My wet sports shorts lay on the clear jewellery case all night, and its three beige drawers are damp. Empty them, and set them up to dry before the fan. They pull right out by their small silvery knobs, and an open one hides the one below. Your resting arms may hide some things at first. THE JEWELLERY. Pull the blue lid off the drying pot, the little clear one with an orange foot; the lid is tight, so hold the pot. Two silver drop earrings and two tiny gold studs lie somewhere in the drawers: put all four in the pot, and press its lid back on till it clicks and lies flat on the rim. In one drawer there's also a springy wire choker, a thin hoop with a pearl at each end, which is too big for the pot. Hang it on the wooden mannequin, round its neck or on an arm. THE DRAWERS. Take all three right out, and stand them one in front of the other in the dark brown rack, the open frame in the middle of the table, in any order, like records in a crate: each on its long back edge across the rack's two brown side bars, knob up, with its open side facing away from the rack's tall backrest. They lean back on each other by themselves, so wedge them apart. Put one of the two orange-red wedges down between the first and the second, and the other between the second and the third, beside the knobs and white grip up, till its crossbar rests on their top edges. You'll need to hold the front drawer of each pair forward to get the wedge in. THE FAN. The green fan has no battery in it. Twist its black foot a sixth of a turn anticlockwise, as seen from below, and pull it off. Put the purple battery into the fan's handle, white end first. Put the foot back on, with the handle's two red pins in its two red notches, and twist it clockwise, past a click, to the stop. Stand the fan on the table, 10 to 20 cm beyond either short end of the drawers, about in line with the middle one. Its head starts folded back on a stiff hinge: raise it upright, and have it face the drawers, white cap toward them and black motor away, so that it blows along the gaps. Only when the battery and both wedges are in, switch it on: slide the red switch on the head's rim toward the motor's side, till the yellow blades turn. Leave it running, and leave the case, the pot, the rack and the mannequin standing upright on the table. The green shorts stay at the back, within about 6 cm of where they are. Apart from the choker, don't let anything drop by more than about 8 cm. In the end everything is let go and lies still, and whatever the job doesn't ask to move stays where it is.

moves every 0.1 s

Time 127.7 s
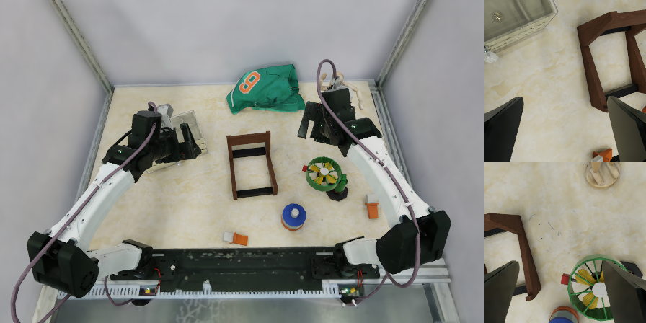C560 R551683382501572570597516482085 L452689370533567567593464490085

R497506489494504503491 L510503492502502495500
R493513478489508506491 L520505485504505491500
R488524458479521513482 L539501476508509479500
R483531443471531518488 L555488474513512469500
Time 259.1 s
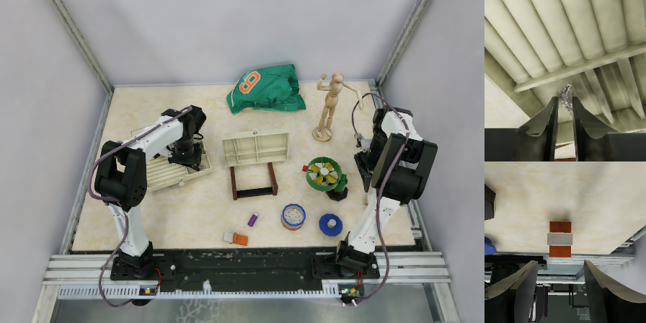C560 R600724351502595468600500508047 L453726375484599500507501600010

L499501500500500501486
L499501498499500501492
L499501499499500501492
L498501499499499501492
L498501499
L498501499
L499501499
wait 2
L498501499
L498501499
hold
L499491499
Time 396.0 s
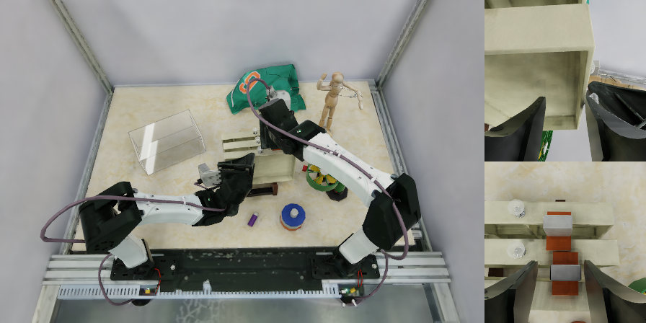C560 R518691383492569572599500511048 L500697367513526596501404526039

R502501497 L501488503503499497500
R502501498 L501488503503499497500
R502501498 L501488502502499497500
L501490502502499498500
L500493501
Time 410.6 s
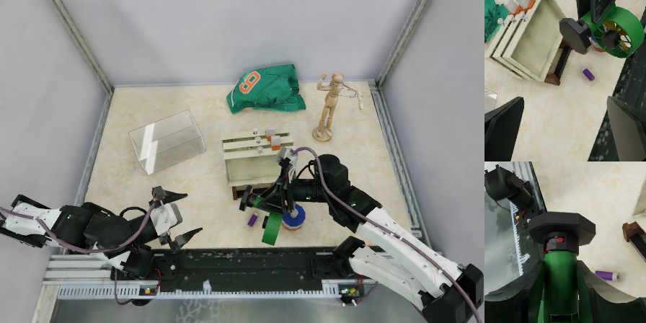C560 R503682325405527514524539589032 L467664312583526549544525414084

R464459486543459518490
R465456487544460521490
R466452488544460523490
R466454490544462525490
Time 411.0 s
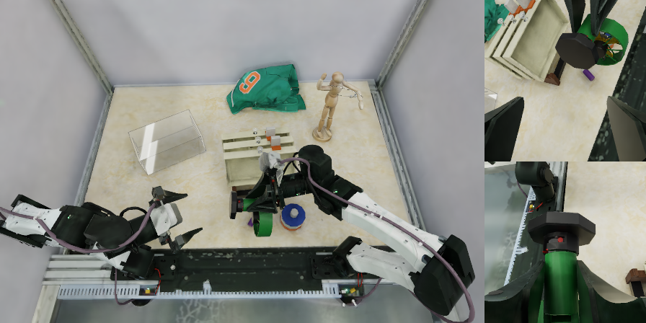C560 R495679322403518486489516598032 L467664312583526549544525414084

R467458493544464525490
R470464496535470522490
R472468498527476518490
R481472498519483514490
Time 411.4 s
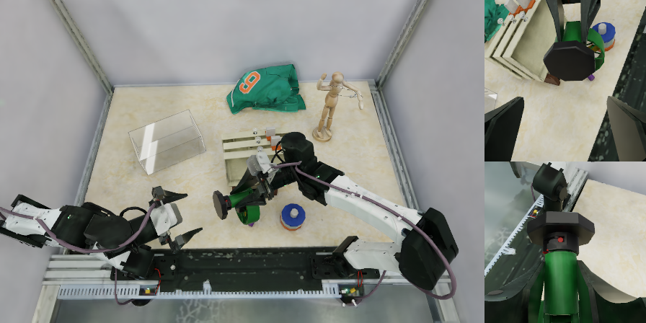C560 R487674322407512465464491593032 L467664312583526549544525414084

R488477496515489512490
R494482496511492510490
R495485495508494508490
R495485496508494507490
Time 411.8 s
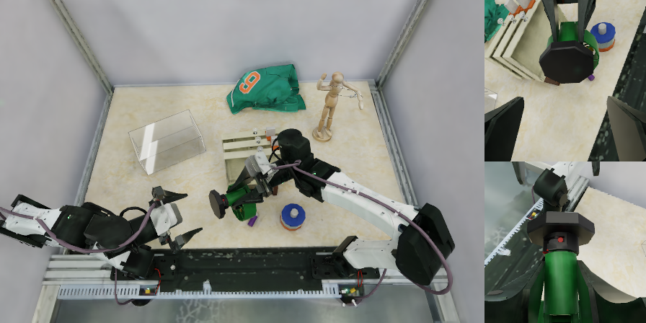C560 R486673322408511462461485591032 L467664312583526549544525414084

R495485497507495507490
R495486498507495507490
R496489500505497505490
R497493501504499504490
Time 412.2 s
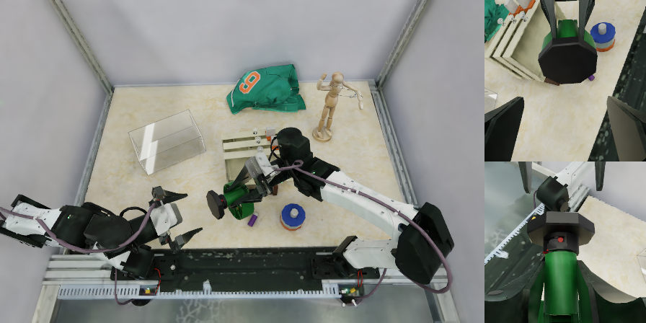C560 R486670321409509458457479588032 L467664312583526549544525414084

R498496501
R499498501
hold
hold
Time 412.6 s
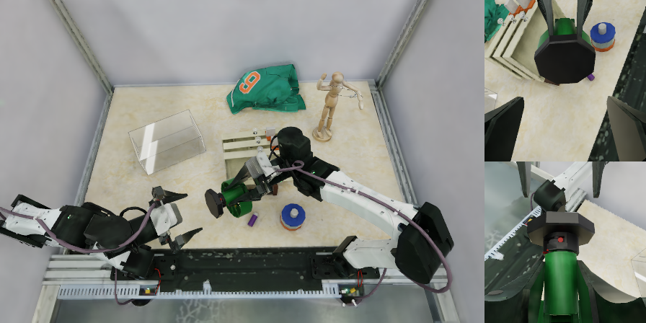C560 R485669321409508458458475587032 L467664312583526549544525414084

R501502501
R501502501
R501502500
R501502500
R501502500
R501502501
R501502501
R501502500
R500502500
R500502500
R501502500
R501502500
R501502500 L507503505498499499500
R501502500 L515505510497498498500
L522505509496499497500
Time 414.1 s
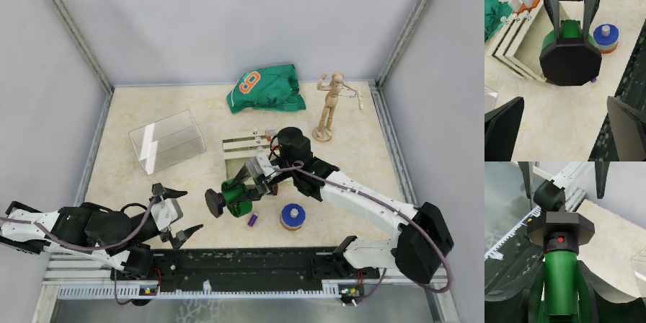C560 R485669321409508459458476588032 L467664315581526553548522415084

L529507503497504497500
L531508497498508499500
L528508498499507499500
L523507502500505499500
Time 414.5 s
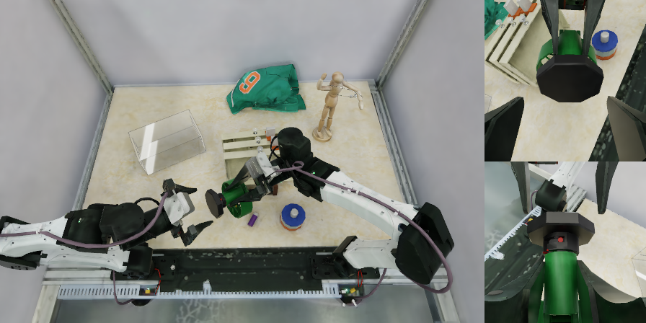C560 R485669321409508459458476588032 L473665316582526551547520414084

L520506502500504499500
L517506503500503499500
L515507503
L513508504500501501500
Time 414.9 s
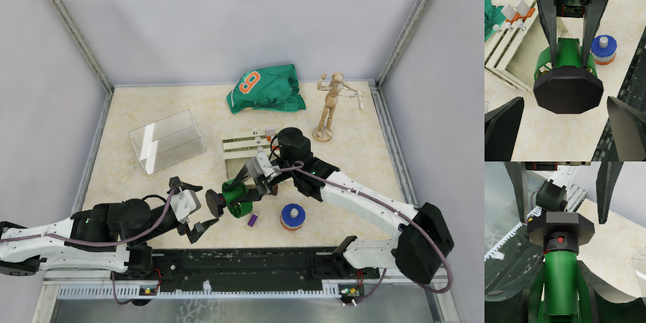C560 R485669321409508459458476588032 L476666318583525551547519414084

L512510506
L511509505500500502500
L509508504
L507506501
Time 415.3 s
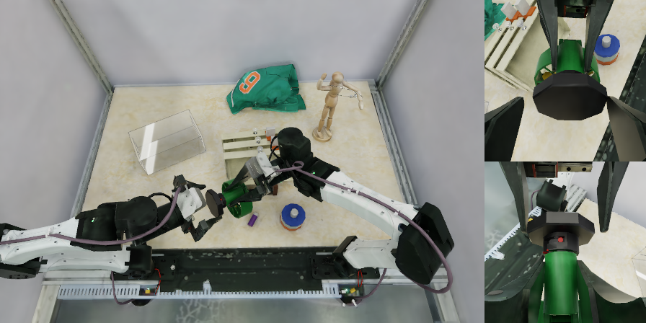C560 R485669321409508459458476588032 L478667319582526551548520414084

L506505500
L505505501
L505505501
L504505501
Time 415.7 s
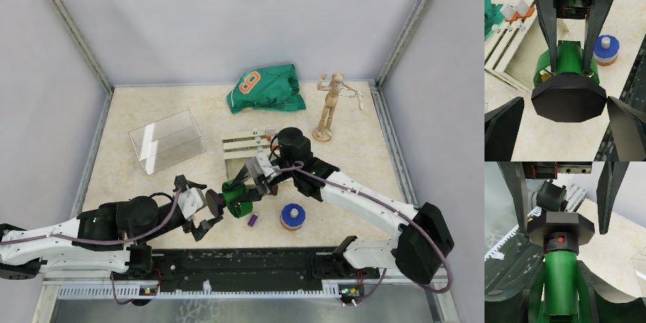C560 R485669321409508459458476588032 L479667319582526551547520414084

L503505500
L502502499
hold
hold
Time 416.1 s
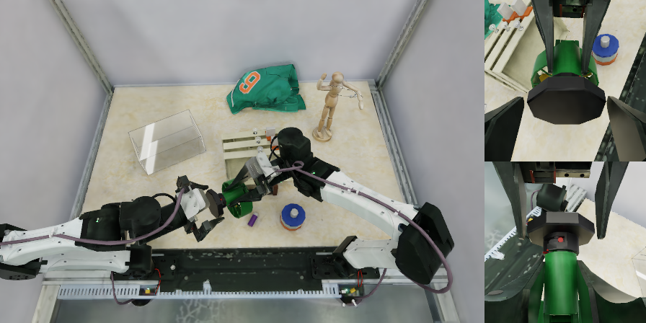C560 R485669321409508459458476588032 L479668319582526551547520414084

hold
L500500500500500500460
L500500500500500500460
L499500500500500500460
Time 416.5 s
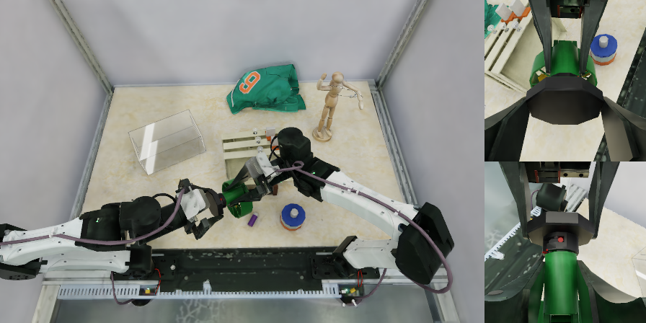C560 R485669321409508459458476588032 L479668319582527550546520413070

L499500500500499500460
L499500500500499500460
L499500501500499500460
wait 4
L499500501494497496490
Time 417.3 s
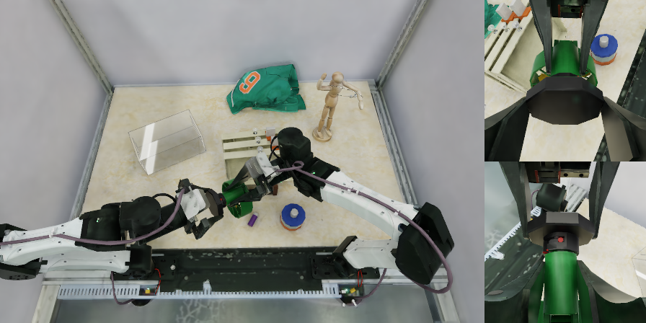C560 R485669321409508459458476588032 L479668319582527550546520414070

L499500502487495492490
L501500497476495486490
L504500491466495480490
L503499490465495479490
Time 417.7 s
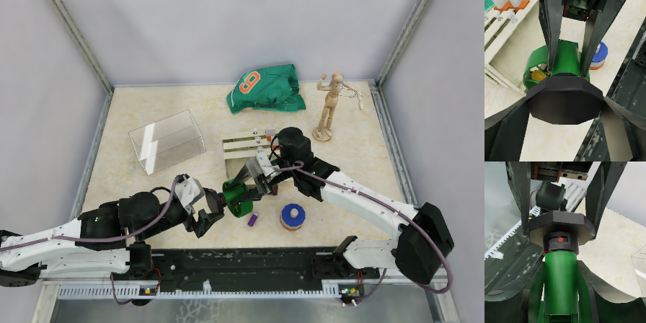C560 R485670321409508459459477588032 L479668320582527551553498415070

L503499490466495480490
L503499492468496481490
L502498492469496482490
L502498492470496482490
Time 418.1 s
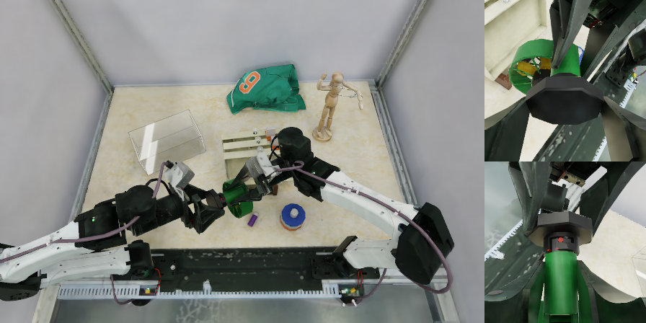C560 R485669321409508459458477588032 L479669320582527551558466426070

L502498492471496482490
L502498493472496482490
L502497494473496482490
L500498497478496485490
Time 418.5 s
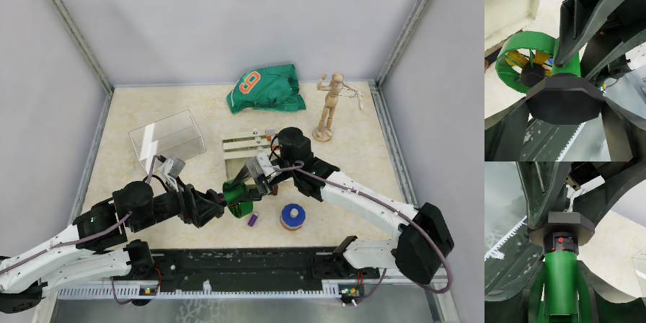C560 R485669321409508459458477588032 L478669321582527551556440442070

L498500500483496488490
L499499499489497492490
L500499498494499495490
L500499498497500497490
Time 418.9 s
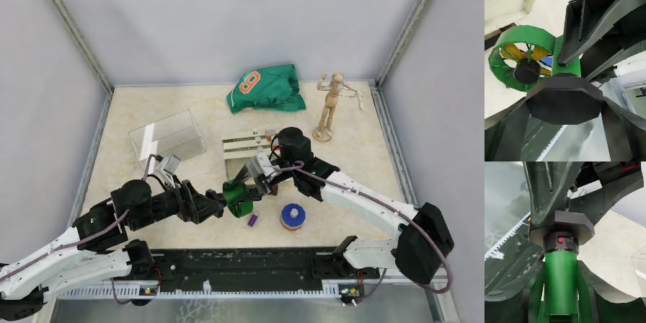C560 R485670321409508459459477588032 L478669321582527550553431451070

L500498498
L497499496
L494499494498501500490
L492498493
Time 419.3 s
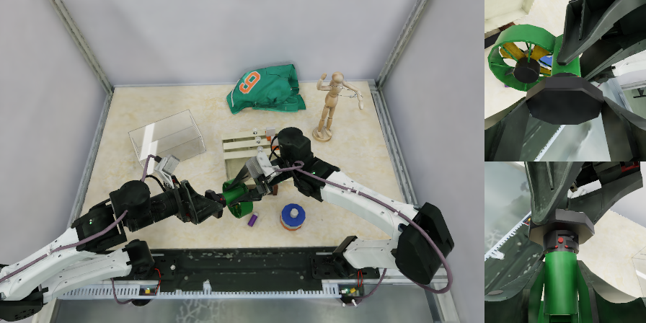C560 R485669321409508459458477588032 L478669320582527550552430452070

L491498493
L490498492
L488497492
L484497490
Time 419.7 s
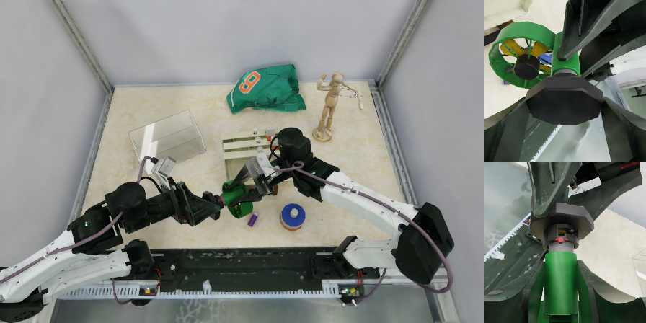C560 R485669321409508459458476588032 L476669319583526550551429452070

L480497488498500502490
L476493485499500502490
L475486483500501500490
L482480488502501497490
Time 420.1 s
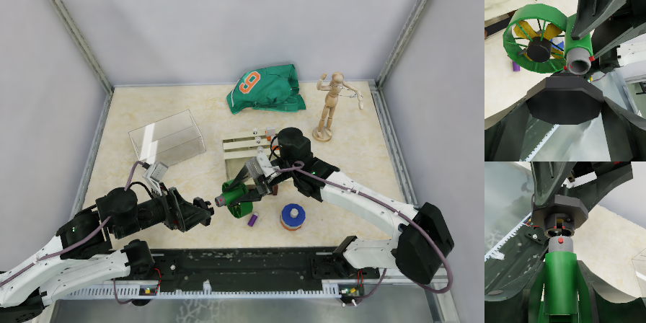C560 R485669321409508458458476587032 L470670316581530550555430453070

L490479492502501496490
L495484496501500496490
L498486497501501497490
L499485497501501496490
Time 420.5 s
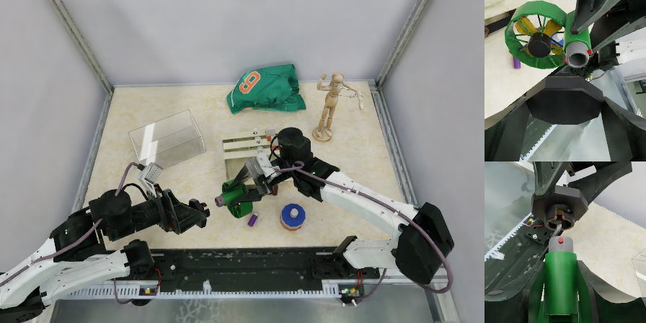C560 R485669321409508458458476587032 L468670315581531550555431453070

L499483497502501496490
L500484497502501496490
L500488498501501496490
L500495500
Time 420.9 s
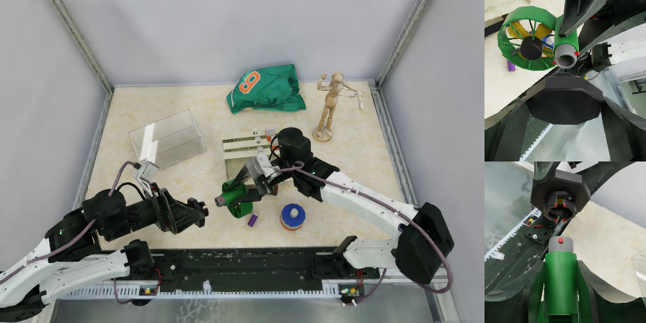C560 R485669321409508458458476587032 L468666314582527549552430452070

hold
hold
hold
L501499498
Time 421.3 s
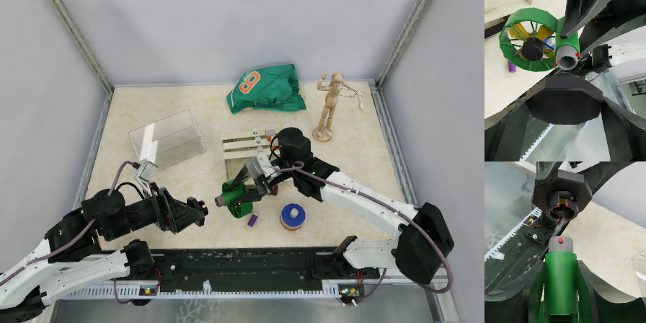C560 R485669321409508458458476587032 L467666314582527550552430452070

hold
hold
hold
hold
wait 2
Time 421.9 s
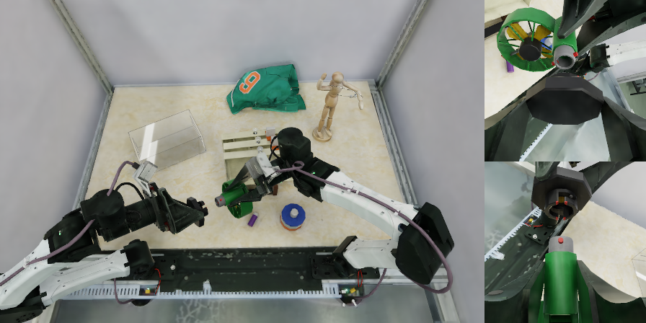C560 R485669321409508458458476587032 L467665314583526550551429452070

L501502501
L501502501
L501502501
L500503501
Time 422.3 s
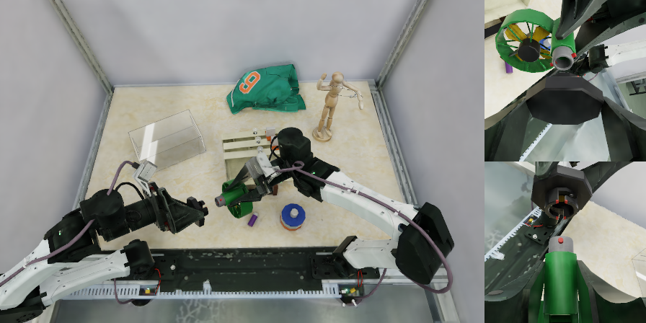C560 R485669321409508458458476587032 L468665314583526549551429452070

L500503501
L500503500
L500502500
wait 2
R511499499502504499490 L500514502494498506490
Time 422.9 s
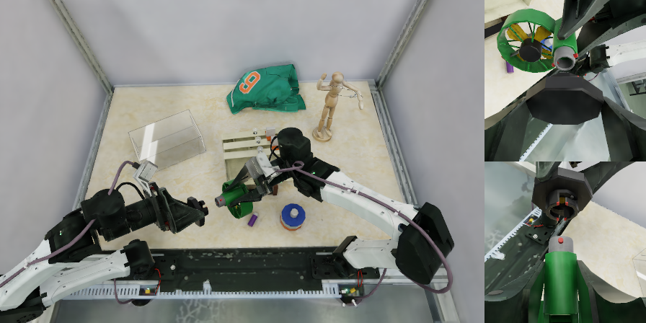C560 R485669321409508458458477588032 L468665314583526550551429452070

R523499497505507499490 L499527504489495512490
R542505495509514496490 L497550505476489520490
R556516496512520493490 L494568506466484527490
R561523494512522491490 L491574507462481530490
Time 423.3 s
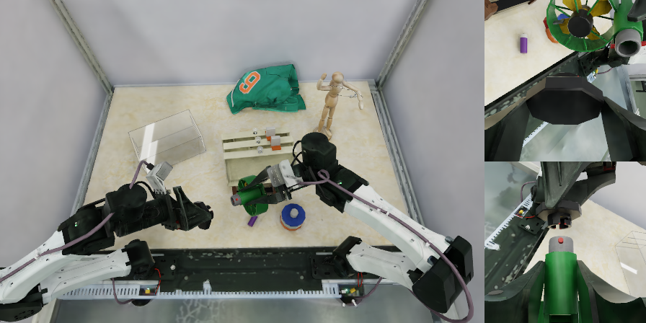C560 R498665319404511473471465589032 L470678316573550547566431471070

R561526494511522490490 L489570508463479530490
R558524495510523491490 L489564507466478528490
R557522496510525492490 L490558504467479526490
R548519498508524493490 L492555503467479525490
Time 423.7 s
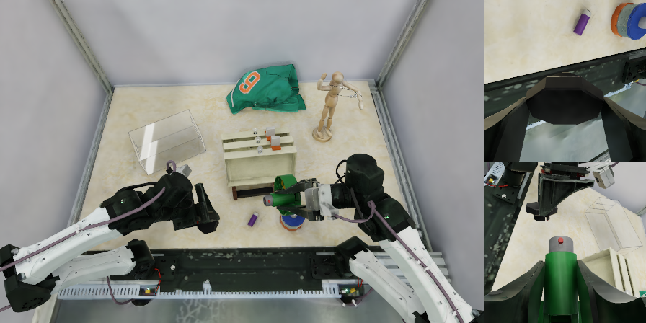C560 R517665316401515502494450586032 L469700320544583535587451507070

R540515501506523495490 L492554503467478525490
R522515503500514496490 L494552502468478525490
R510514505497507496490 L495549500468478525490
R502510502497501497490 L494541500473481523490
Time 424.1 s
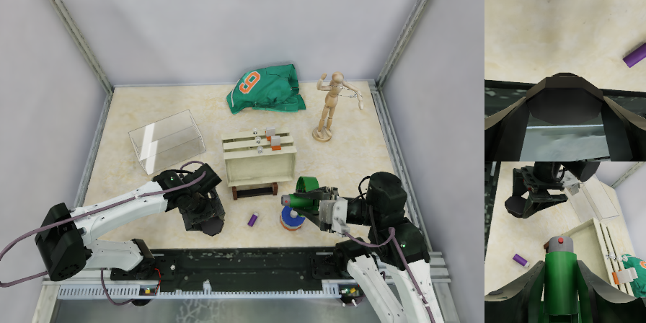C560 R525667317404517520508446584032 L470720324514598513591482537070

R499507502 L492534500477484521490
R499505503 L490517496484490514490
R498503503 L490503493490494509490
R498503503 L490494492494497505490
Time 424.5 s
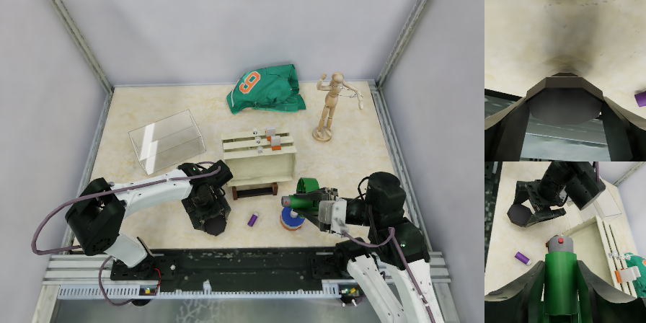C560 R525668316404518520507446584032 L471728326503600501588497547070

R498503503 L490492491495498505490
R499502502 L490493490495499505490
L490493491495499505490
L489494490495499505490
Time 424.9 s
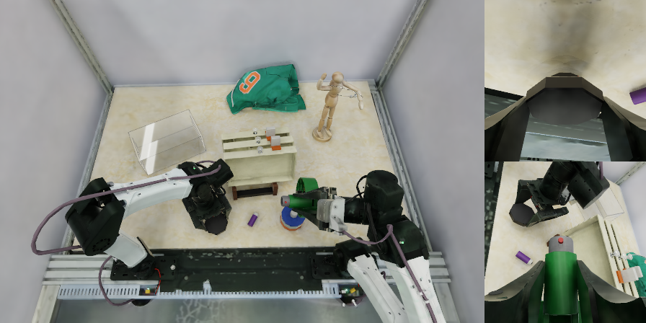C560 R525669317404519519507447585032 L472727326504600502588496548070

L487496489495499506490
L486498488495500506490
L488498490496500505490
L492498494497500503490
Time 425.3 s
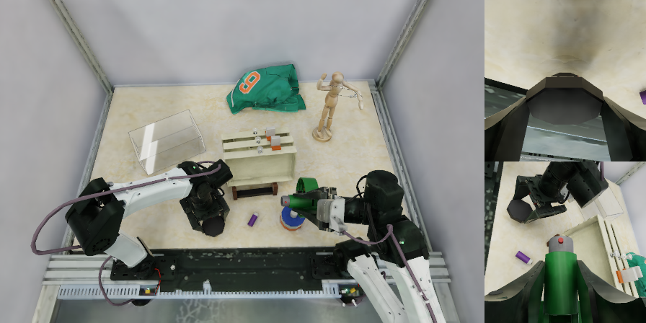C560 R525669317404519519507447585032 L469727324500600498587501549070

L496499497
L498499499
hold
hold
